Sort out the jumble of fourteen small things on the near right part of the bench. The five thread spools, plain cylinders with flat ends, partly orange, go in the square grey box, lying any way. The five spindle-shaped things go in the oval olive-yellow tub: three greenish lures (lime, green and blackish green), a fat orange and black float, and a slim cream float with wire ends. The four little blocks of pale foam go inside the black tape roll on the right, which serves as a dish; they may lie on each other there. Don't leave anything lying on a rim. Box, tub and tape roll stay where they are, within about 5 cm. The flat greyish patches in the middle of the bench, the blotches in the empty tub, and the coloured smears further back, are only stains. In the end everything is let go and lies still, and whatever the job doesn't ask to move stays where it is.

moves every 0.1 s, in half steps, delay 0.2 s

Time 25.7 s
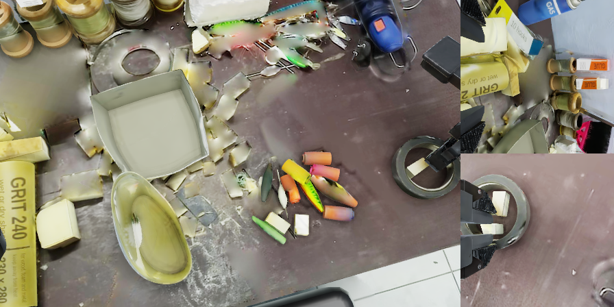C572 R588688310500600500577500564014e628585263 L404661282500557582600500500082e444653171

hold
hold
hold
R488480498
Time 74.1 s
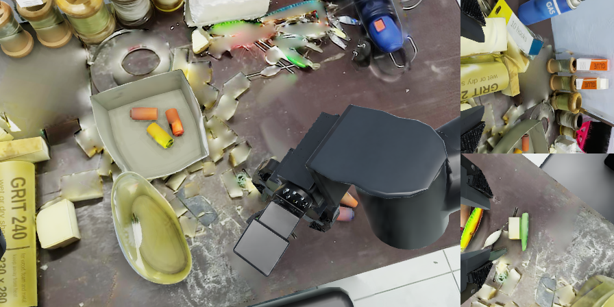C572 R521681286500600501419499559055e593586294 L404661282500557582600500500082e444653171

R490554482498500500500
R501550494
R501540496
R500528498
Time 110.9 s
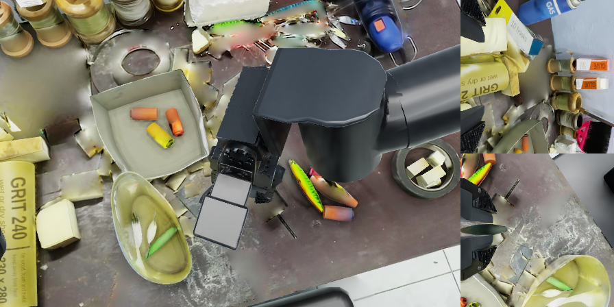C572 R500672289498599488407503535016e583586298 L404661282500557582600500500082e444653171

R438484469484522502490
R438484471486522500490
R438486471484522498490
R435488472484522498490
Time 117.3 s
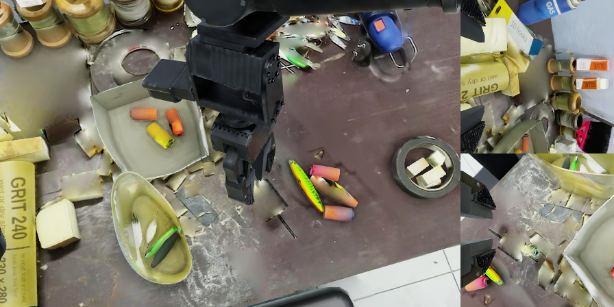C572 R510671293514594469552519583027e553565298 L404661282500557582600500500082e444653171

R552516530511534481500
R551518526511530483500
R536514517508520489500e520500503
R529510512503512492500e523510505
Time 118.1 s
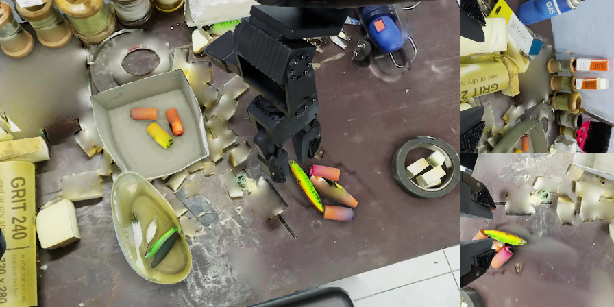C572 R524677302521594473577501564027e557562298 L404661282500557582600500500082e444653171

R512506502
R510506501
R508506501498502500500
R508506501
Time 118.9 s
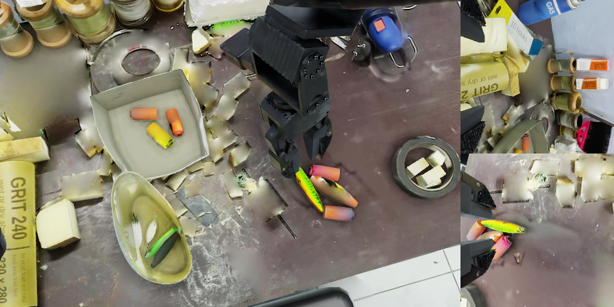C572 R529679303521594473579500562027e559564299 L404661282500557582600500500082e444653171

Re510506501
R496500497
R496498499
hold
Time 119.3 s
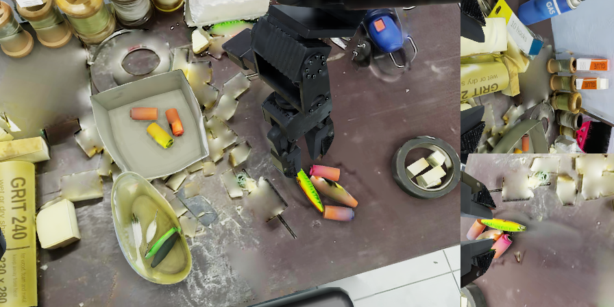C572 R529680303521594473579500562027e560565299 L404661282500557582600500500082e444653171

R496498499
R496498497
R496498497
R496500497
hold
hold
R496498497
R496498497
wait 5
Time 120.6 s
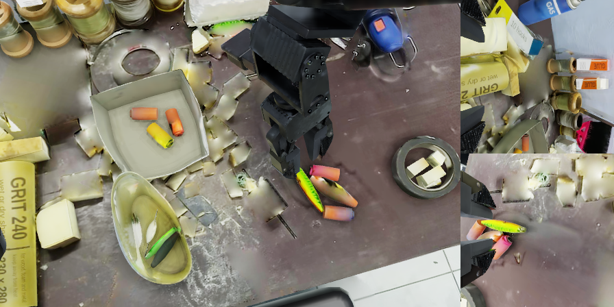C572 R528679303521594473579500562027e560566299 L404661282500557582600500500082e444653171

hold
R493520505502502500500
R486542510502504500500
R491552505
R496548501
R498538500
R498532500e505540505
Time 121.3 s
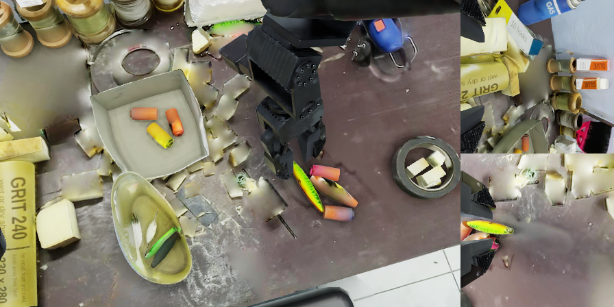C572 R527688305520594473580500560027e559571300 L404661282500557582600500500082e444653171

R498526500e510538503
R499522496
R498510498498500500478
R500504502500500500478
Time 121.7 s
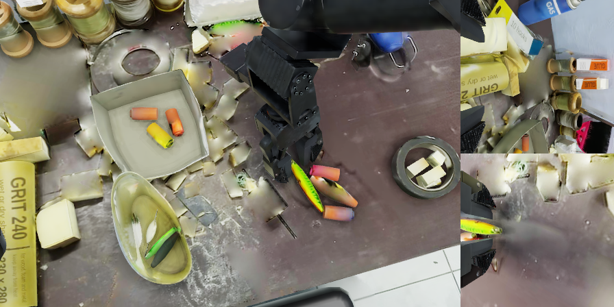C572 R527693304520594473580500560027e559577301 L404661282500557582600500500082e444653171

R498502500500500500484
R498502500500500500490
R500502500500500500490
R500502500500500500490
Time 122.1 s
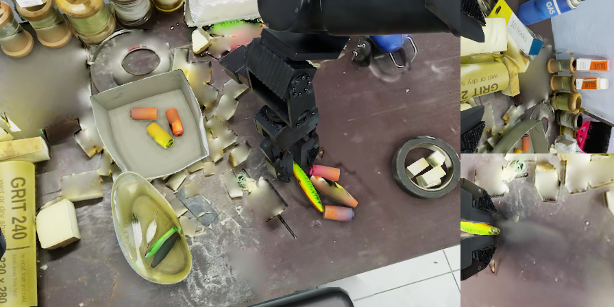C572 R527693305520594473580500560016e559578301 L404661282500557582600500500082e444653171

R500484500
R500468500
R502436500
R504416499
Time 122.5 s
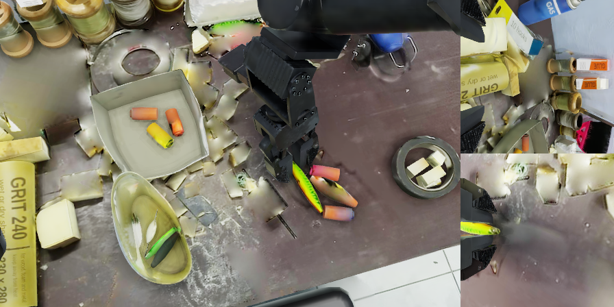C572 R526690305520594473580500560016e560575301 L404661282500557582600500500082e444653171

R504444503e517468496
R506484503e510496499
R503502496
hold
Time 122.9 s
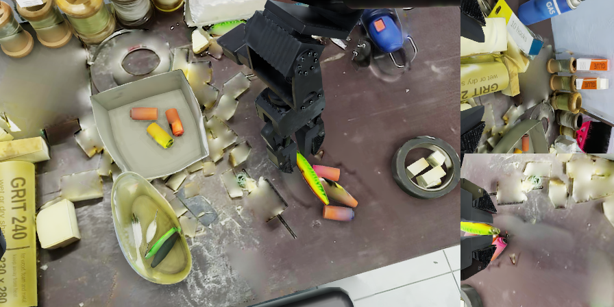C572 R527680305520594474580500560016e562568300 L404661282500557582600500500082e444653171

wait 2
R485480492
R470458485504500503490
R460450484511498506490
R459454480515498510490
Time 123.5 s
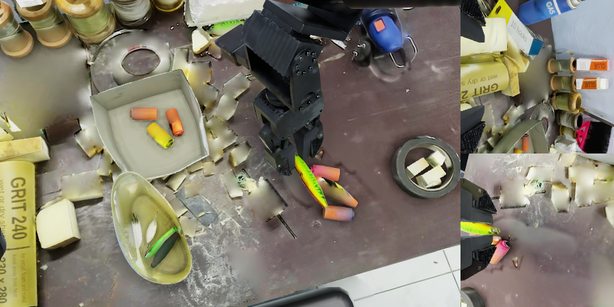C572 R523676303519595474580500560016e562565299 L404661282500557582600500500082e444653171

R453458475514498512490
R449460474516498513490
R445464474518498515490
R446466472518498515490
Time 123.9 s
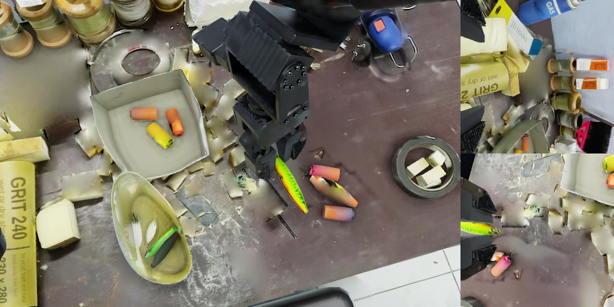C572 R513668299512598484580500560016e565556296 L404661282500557582600500500082e444653171

R446470472516498513490
R442474469516498513490e509490495
R442478471518496513490e510500499
R441480465516496515490
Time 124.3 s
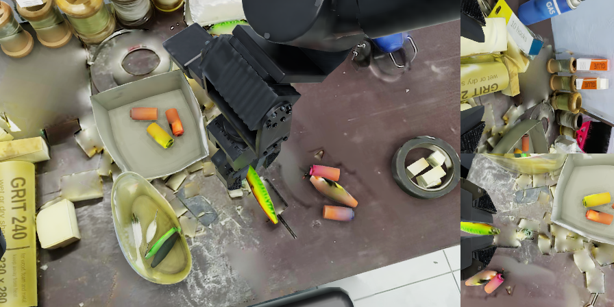C572 R502662295502600498580500560016e566549294 L404661282500557582600500500082e444653171

R441480465516498515490
R440482469518498515490
R440484469518496513490e490528513
R440486467518496513490e489544521
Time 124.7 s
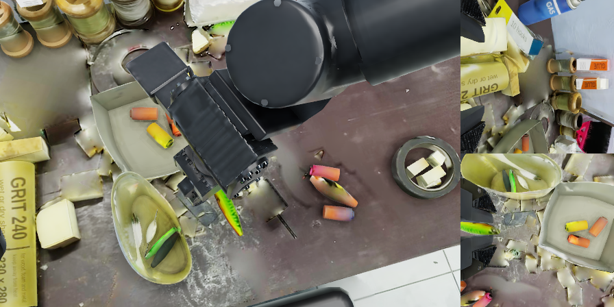C572 R489658289491599510580501561016e565550294 L404661282500557582600500500082e444653171

R435488460514498516490
R437486462514498514490
R440494467516498513490e459546514
R440502469518498513490e455566520
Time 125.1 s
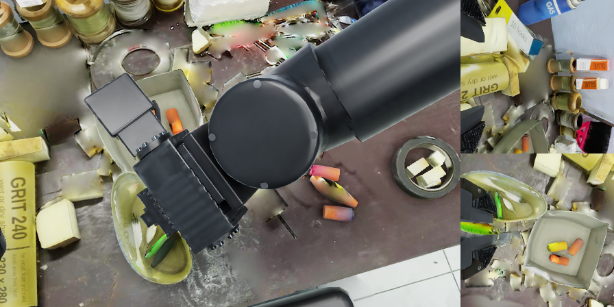C572 R476655283482596522579501561016e560555296 L404661282500557582600500500082e444653171

R451532462510498512490
R462548470511498510490
R486562486508500503490e467562507
R499562490e486566510
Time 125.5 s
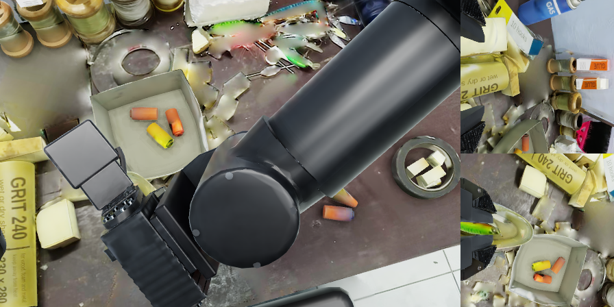C572 R465658279473590534578500562016e551565298 L404661282500557582600500500082e444653171

R505552495
R502540498
R502532500
R502528500e505538505
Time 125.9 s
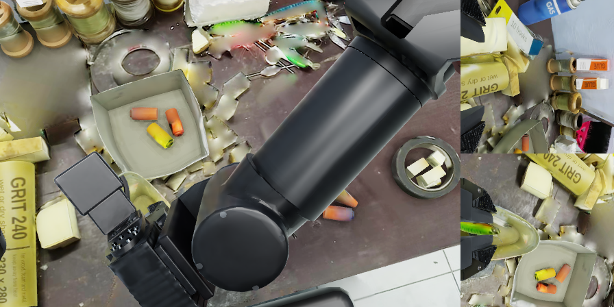C572 R465668278473590535578500563016e547574299 L404661282500557582600500500082e444653171

R502524500e509540505
R502518500
R500512502
R502512502
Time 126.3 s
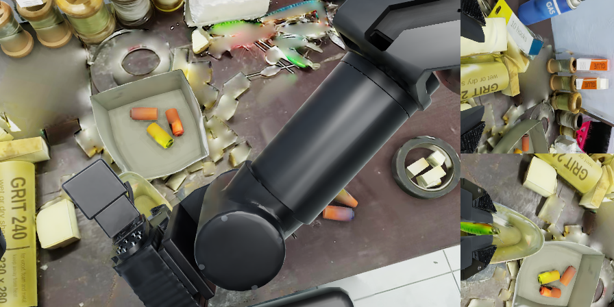C572 R465672277473590534578500563016e547579299 L404661282500557582600500500082e444653171

R502514500
R502514500e508526501
R502514500e510528501
R502510500
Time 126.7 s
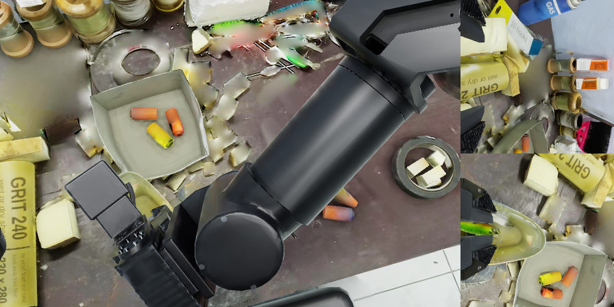C572 R465674278473590535578499563016e547581299 L404661282500557582600500500082e444653171

hold
hold
hold
hold
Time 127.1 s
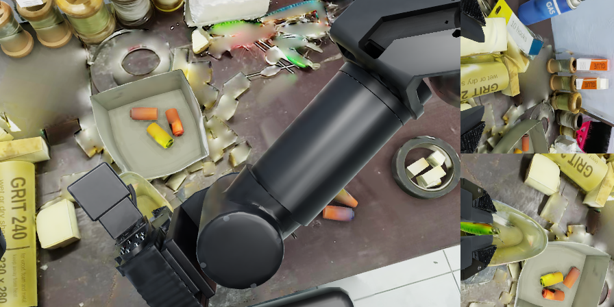C572 R465675278473590534578499562016e548584300 L404661282500557582600500500082e444653171

R500500500500500502514
R500500500500500502508
R502502498500500500506
hold
hold
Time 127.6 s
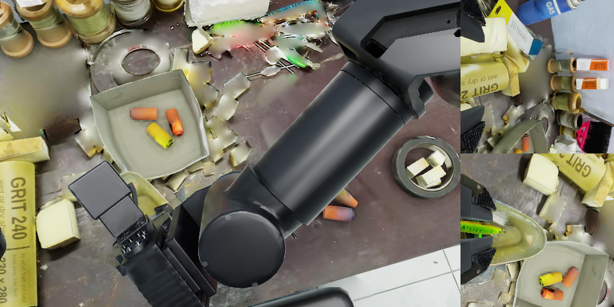C572 R465675278473590535578500562023e548584300 L404661282500557582600500500082e444653171

hold
R512480498498502500500
R525456498496504499500
R540456504494510501500
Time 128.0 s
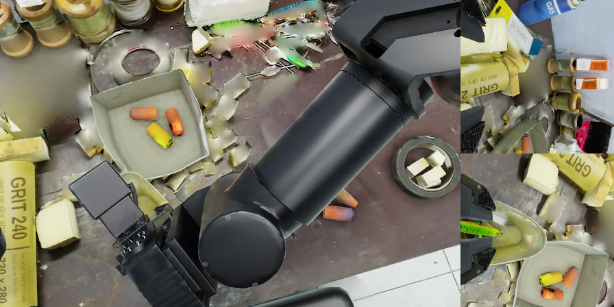C572 R466675277473590534579500562023e551583300 L404661282500557582600500500082e444653171

R554474502492512503500
R567492500488518500506
R569500498484520500506
R569504498484520498509
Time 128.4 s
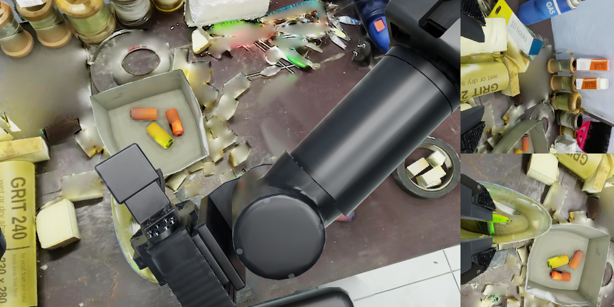C572 R478669278476592530585505552025e563581301 L404661282500557582600500500082e444653171

R569504500484520498506
R569506498486520498509
R569506500486522498507
R569506496484522498509e567492486
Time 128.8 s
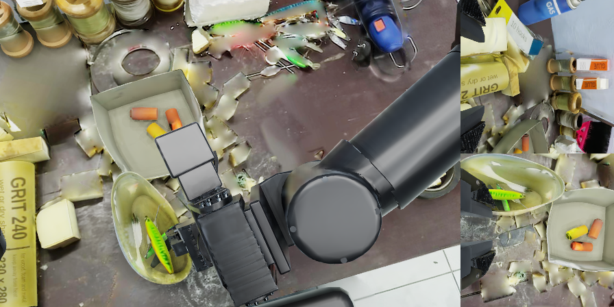C572 R492670279482595524592508538034e577582299 L404661282500557582600500500082e444653171

R567506500486522498507e567492482
R566506502488520496509
R569508500488522496507
R569508500488522496509
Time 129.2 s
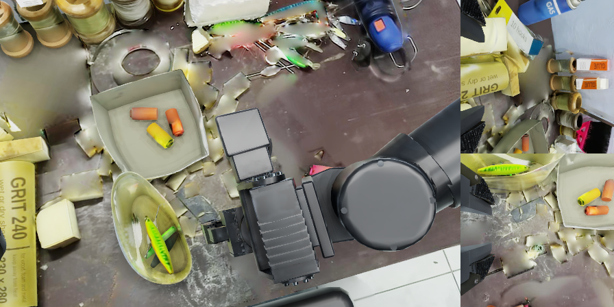C572 R506671279487598517597509523043e591582295 L404661282500557582600500500082e444653171

R567510500486522496507
R567510500486522496510
R566512502489522494507
R565514499489522494509
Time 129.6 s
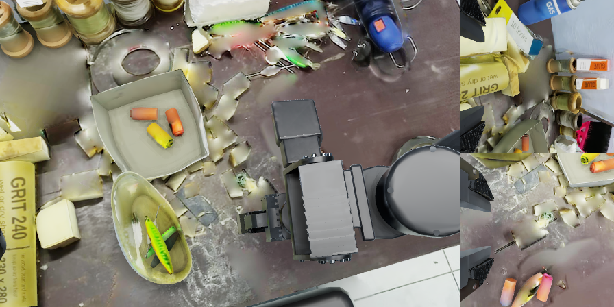C572 R520673279493599509600507506053e605583288 L404661282500557582600500500082e444653171

R567516500489522494507
R563516501491520495507
R555516500493516495505
R542514502495512495500
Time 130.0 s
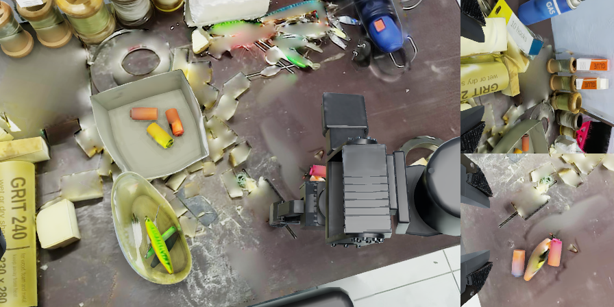C572 R531676279497600504600504493060e614584281 L404661282500557582600500500082e444653171

R534512503497508495500
R526510502498506498500
R522510501
R518508501498502500500
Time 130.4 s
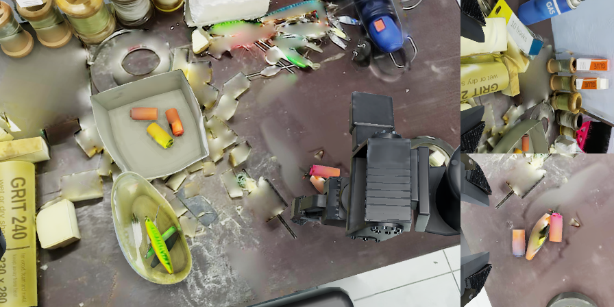C572 R538678279500600501599501486063e619584276 L404661282500557582600500500082e444653171

R514506502
R512506502
R510506501
R510506501500502500500
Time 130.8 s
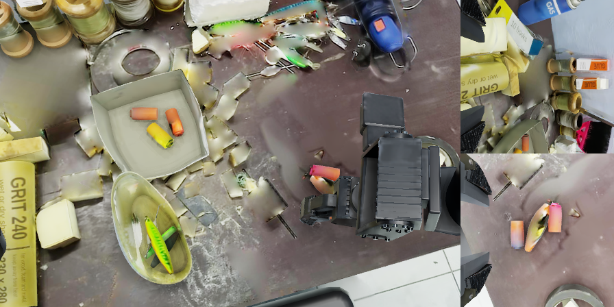C572 R541680279500600500599500486063e622585272 L404661282500557582600500500082e444653171

R510506501
R510506501
R506504501
hold
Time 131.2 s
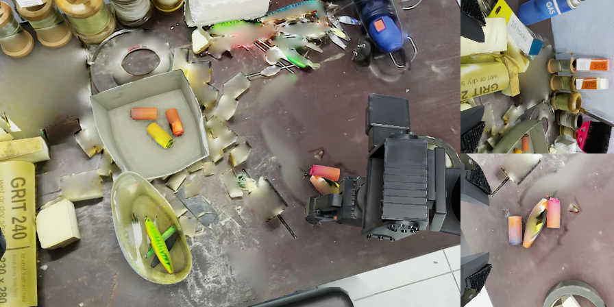C572 R543680280500600501599500485063e623585271 L404661282500557582600500500082e444653171

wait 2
R505516519
R507532537500496500500
R507546533
R505554519500496498500
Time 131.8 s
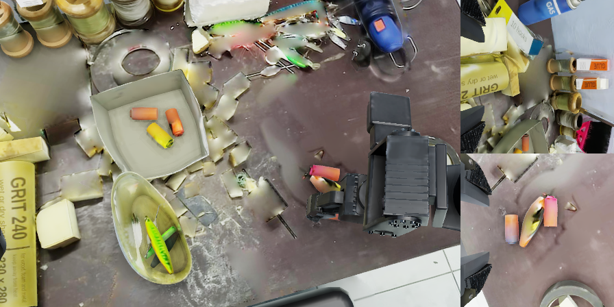C572 R544684283499600500599501486063e622586272 L404661282500557582600500500082e444653171

R506548503
R504540499
R500528498
R500522498
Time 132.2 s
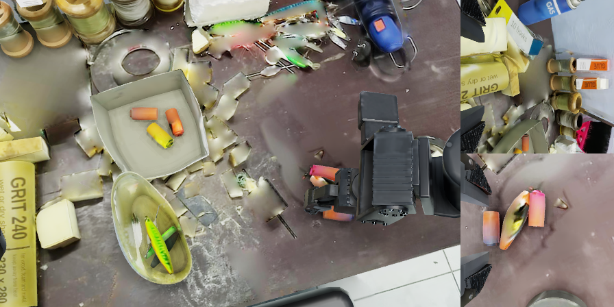C572 R544693286500600501599500488063e620587275 L404661282500557582600500500082e444653171

R500512500500500500476
R500506500500502500476
R500500500500500500480
R500500500500500500490
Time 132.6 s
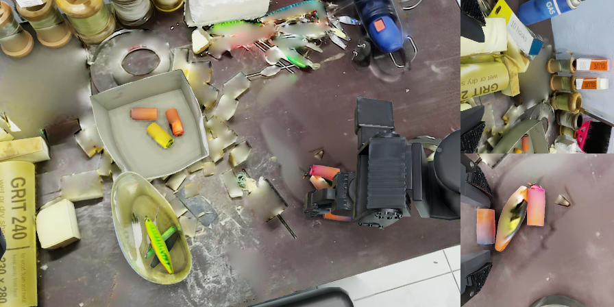C572 R545695286500600501599500487049e619588276 L404661282500557582600500500082e444653171

R500500500500500500490
R500500500500500500490
R500484500
R500466500
R496434501
R493412503
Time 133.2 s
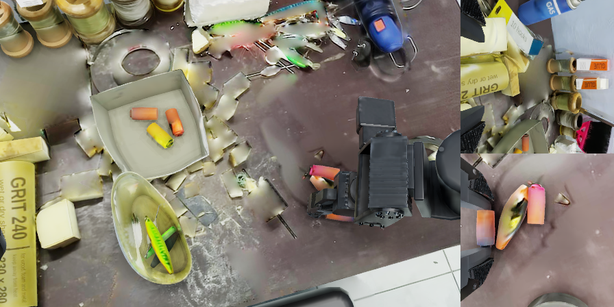C572 R545693285501600500599499487049e620587274 L404661282500557582600500500082e444653171

R491440507e517496478
R493478507e507506491
hold
hold
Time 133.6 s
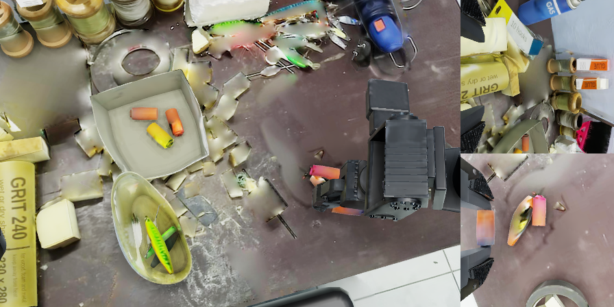C572 R544682285500600500599500487049e623585272 L404661282500557582600500500082e444653171

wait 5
R477492507
R453484515
R438482525502496502490
R435484529504494503490
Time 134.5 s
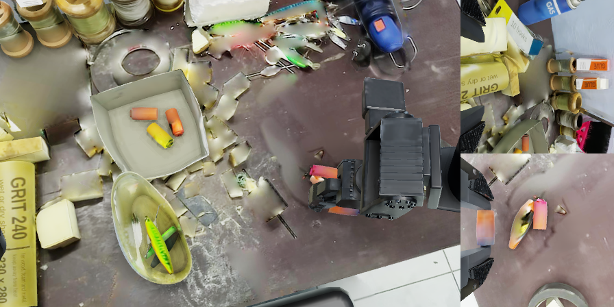C572 R540681286500600500599500488049e619585275 L404661282500557582600500500082e444653171

R433486530505492505490
R433488529505492505490
R433490529503492505490
R431492528503492505490
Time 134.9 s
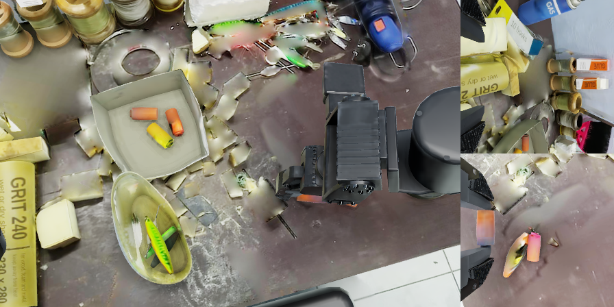C572 R527678291498600502600502493049e609584285 L404661282500557582600500500082e444653171

R433492529505492505490e453516529
R433494527505492505490e454522525
R432496524503492505490
R432496524503490505490
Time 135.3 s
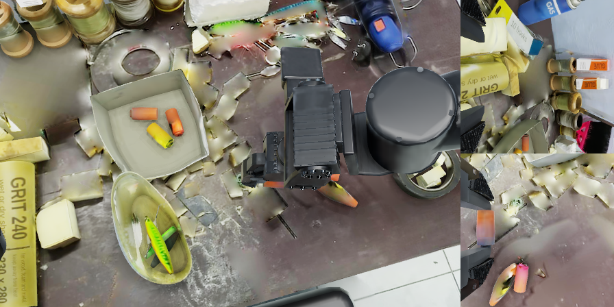C572 R514676296495600505600506499049e599585292 L404661282500557582600500500082e444653171

R433496527503490505490
R433496527503492505490
R433496527504492503490e449520517
R432496524506492503490e447524514
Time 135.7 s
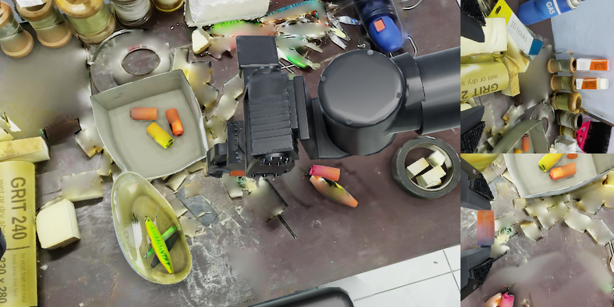C572 R500676301491599507599508507049e588587296 L404661282500557582600500500082e444653171

R432498524503492505490
R432496524503492505490
R433496529503494505490
R431496526505492505490
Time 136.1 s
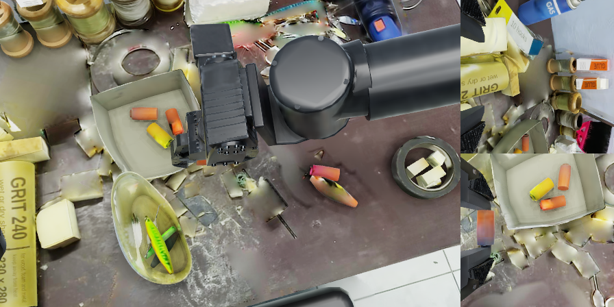C572 R487675306489599509599510513049e578590299 L404661282500557582600500500082e444653171

R433502527505492505490e445520504
R433508527506492503490e445526502
R449530519502494502490
R464538513502496502490
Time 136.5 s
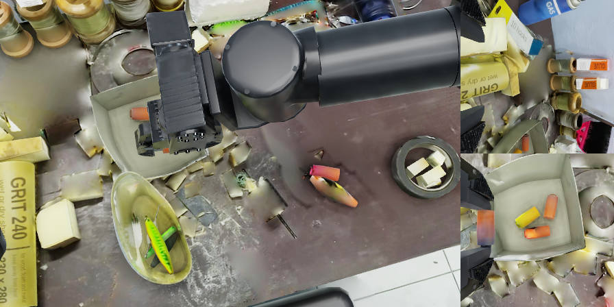C572 R474676311485598512597512520049e567592300 L404661282500557582600500500082e444653171

R480538509
R490536502500498500490
R495532503
R500528502
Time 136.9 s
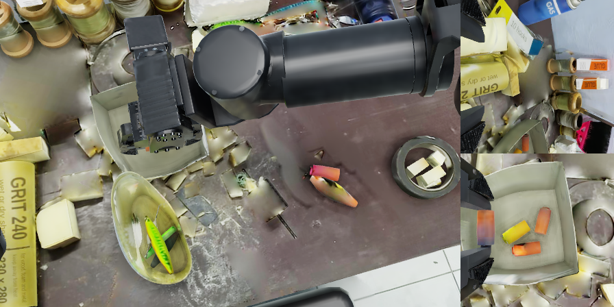C572 R468682313484598513597513522049e561596300 L404661282500557582600500500082e444653171

R496522499e497522495
R496516497e497520495
R497512495
R496510499
